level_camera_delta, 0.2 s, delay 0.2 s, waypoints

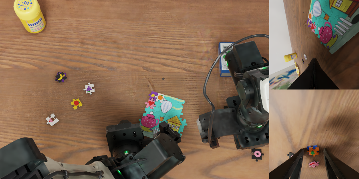R 176 836 259, 0 100 -2, -20 2 98, 43. L -63 819 277, -10 58 80, 10 81 -58, 0. Camera 850, -5 92 40, 100 5 0

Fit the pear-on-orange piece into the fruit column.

R499498503500499500501 L500500500499501499500
